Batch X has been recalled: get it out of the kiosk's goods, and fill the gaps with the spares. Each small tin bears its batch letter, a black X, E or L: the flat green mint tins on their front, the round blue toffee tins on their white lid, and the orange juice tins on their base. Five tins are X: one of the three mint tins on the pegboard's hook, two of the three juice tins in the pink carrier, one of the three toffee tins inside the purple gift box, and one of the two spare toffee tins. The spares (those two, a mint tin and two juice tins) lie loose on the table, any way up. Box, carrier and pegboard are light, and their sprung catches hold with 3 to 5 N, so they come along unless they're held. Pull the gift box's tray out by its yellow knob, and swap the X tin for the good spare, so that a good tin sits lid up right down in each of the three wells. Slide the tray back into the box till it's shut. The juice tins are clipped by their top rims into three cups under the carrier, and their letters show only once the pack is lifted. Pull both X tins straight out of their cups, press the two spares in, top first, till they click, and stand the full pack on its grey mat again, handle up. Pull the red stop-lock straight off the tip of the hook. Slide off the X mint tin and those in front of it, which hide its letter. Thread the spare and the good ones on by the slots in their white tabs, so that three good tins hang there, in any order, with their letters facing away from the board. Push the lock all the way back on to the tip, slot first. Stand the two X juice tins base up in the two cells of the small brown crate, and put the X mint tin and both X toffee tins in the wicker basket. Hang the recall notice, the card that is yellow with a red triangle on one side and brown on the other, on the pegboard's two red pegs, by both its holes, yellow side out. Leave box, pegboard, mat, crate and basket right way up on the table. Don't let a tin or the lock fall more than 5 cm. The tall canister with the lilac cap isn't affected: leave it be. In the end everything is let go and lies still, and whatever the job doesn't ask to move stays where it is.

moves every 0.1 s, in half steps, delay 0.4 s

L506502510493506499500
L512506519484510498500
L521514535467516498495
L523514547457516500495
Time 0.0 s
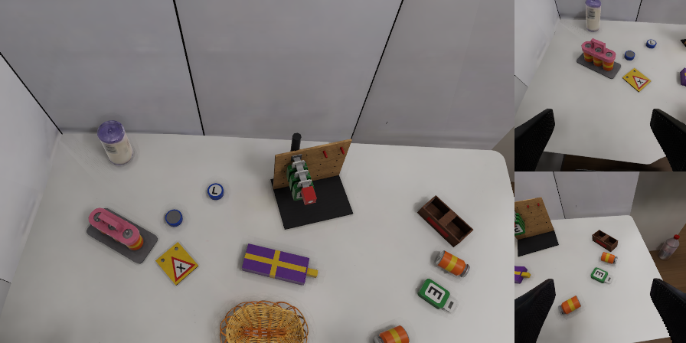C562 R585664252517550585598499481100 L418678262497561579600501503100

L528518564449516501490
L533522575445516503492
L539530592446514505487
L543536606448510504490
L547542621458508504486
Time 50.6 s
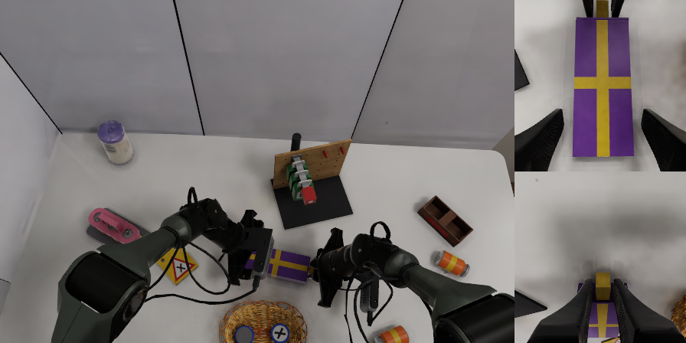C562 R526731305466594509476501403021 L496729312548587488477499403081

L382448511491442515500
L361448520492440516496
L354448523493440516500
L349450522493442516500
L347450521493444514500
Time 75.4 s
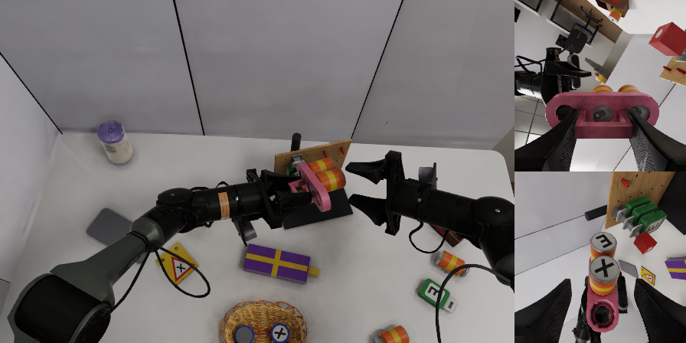C562 R537668330424541550516587453065 L518672328596515522473549583048

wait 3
R485508510
R471514520
R465518525
R465516525501500497500
R479510517
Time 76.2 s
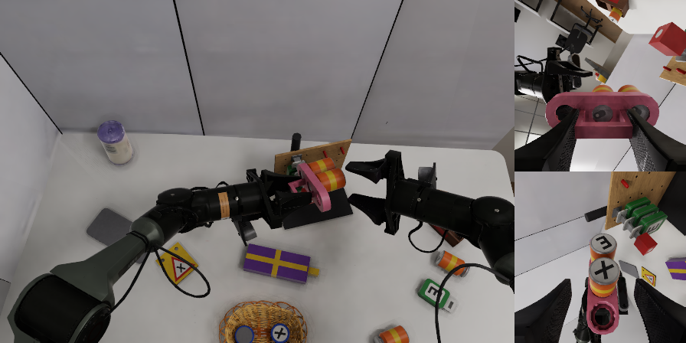C562 R537668330424541550516587453065 L518672328596515522473549583048

R490502508
R499498503500500500460
R501498502500500500460
R500498500500500500460
R500498500500500500463
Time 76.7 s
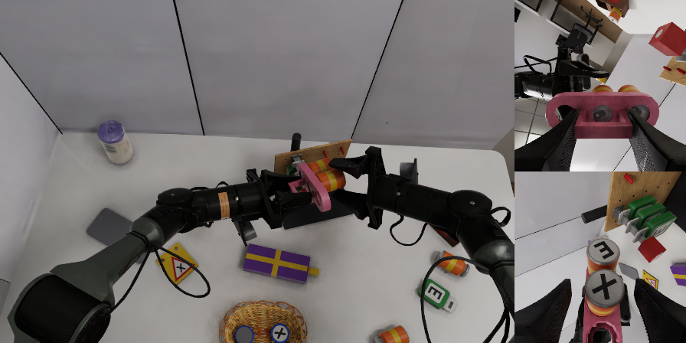C562 R531672334424542550517587453065 L518672328596515522473549583048

R500498500500500500463
R500500500500500500463
hold
hold
hold
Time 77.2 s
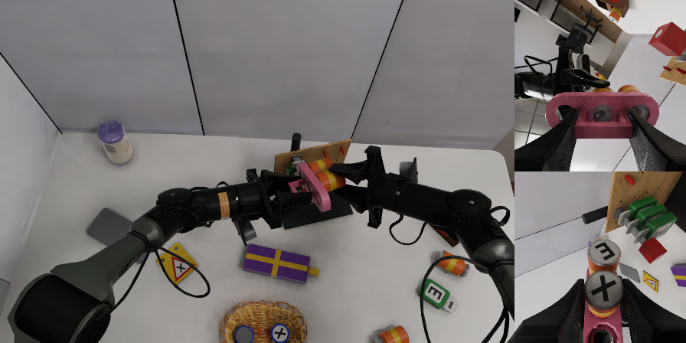C562 R530672335424542550517587453037 L518672328596515522473549583048

hold
R513500499
R526500500
R530500499
R535500501
R546494503 L499502503
R557488503 L498504505
R561490501499502498490 L498504505
R554494495 L499504503
R543492495
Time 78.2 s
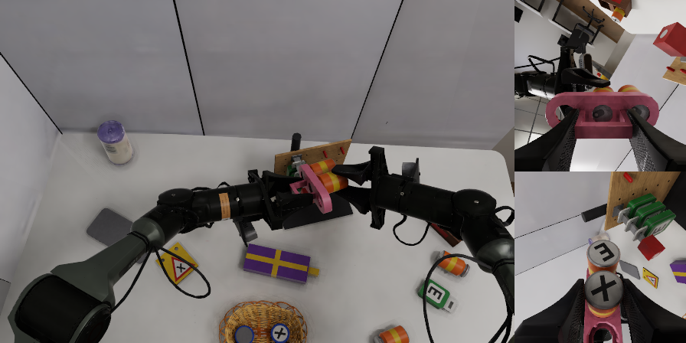C562 R532671334423541549516587453037 L518671327597514521475550583048

R536494498500496500490
R520496496
R509498496
R501500493
R501500493
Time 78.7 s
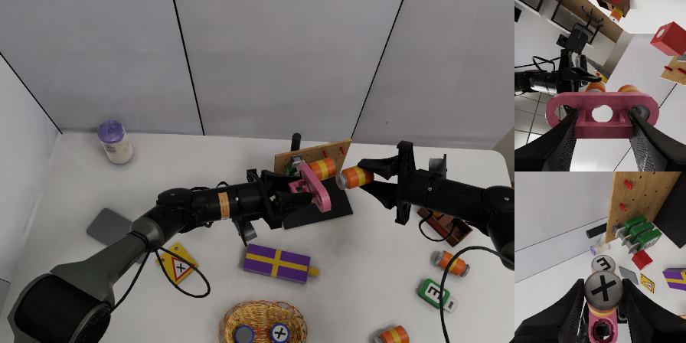C562 R544670336425542551516587453037 L518671328596515522474549583048

R501500493
R501500493
R500500496
hold
hold
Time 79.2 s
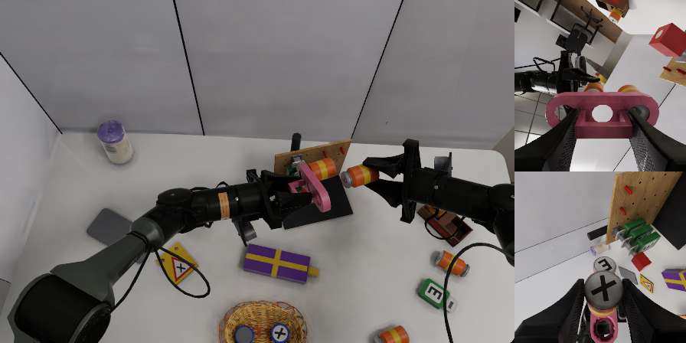C562 R546669336424541551516587453037 L518672328596515522473550583048

hold
R517500506502502495490
R531502511505504491490
R552506511513516478490
R564512509518528465490
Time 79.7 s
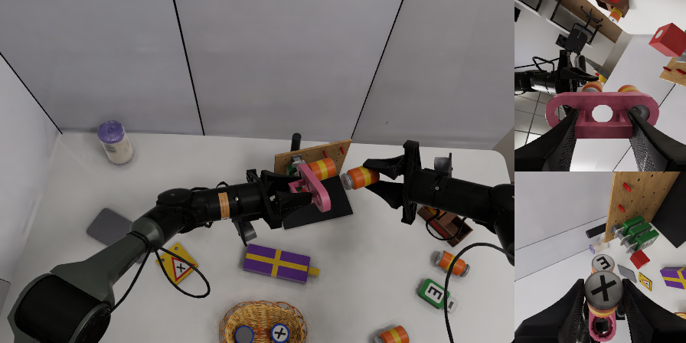C562 R546670335424542550517587453037 L518672328596515522473550583048

R581526504521536451490
R593536501518540443490
R601550498515538440490
R604556495510536440490
R608560491509534436490
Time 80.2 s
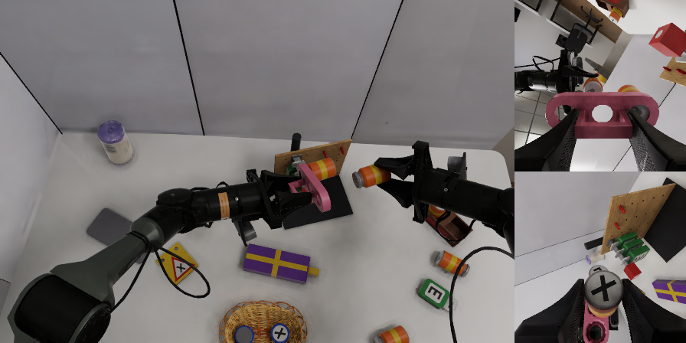C562 R551670337430545555521587456037 L518672328596515522473550583048

R614560488506532435490
R618560487504530431490
R617562485499528429490
R615562481496524426490
R611562481493520425490
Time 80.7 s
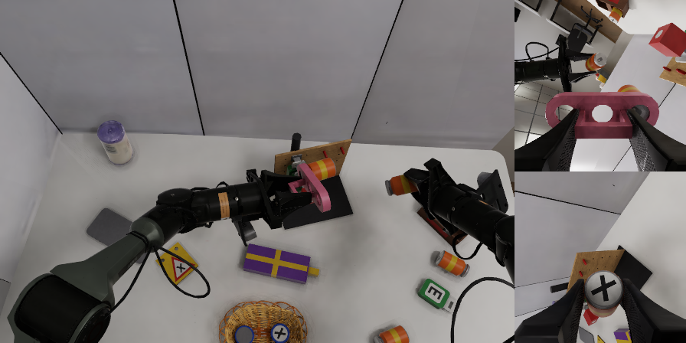C562 R570680336466559573543579456037 L518672328596515522473550583048

R605566481490516427490
R598566482485512426490
R588562484483508427490
R578560484482506430490
R555552486484502440490
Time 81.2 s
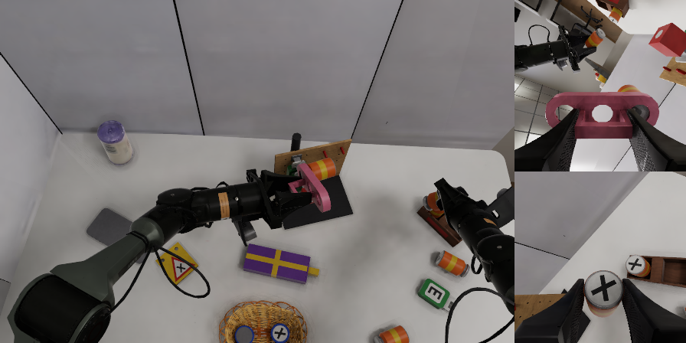C562 R593693333509566575565553446037 L518672328596515522473550583048

R537544489486496445490
R519538494492496464490
R511536495497498477490
R506520498500500489490
R503508497501500493490
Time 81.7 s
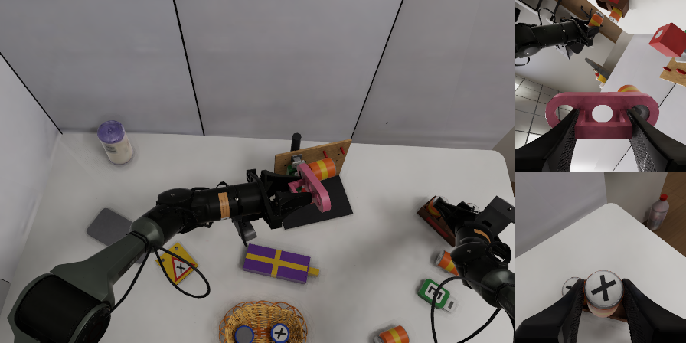C562 R610708330543562566578511439037 L518672328596515522473550583048

R501498497501500493490
R501496497503500492490
R501496497501500493490
R501496497501500493490
R501496497
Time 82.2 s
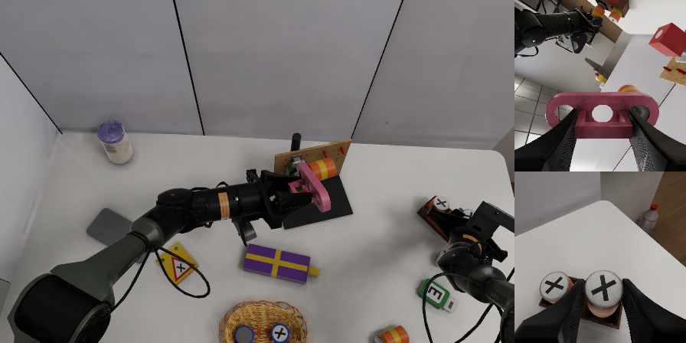C562 R612714330548560564580501439037 L518672328596515522473550583048

hold
hold
hold
hold
R497508499501500497490
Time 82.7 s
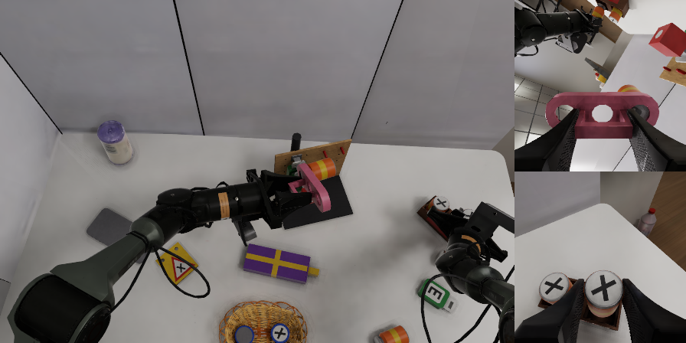C562 R612713330549558565580500439037 L518672328596515522473550583048

R496514495504500494490
R500530496
R505542496504502498490
R506542500
R506536500
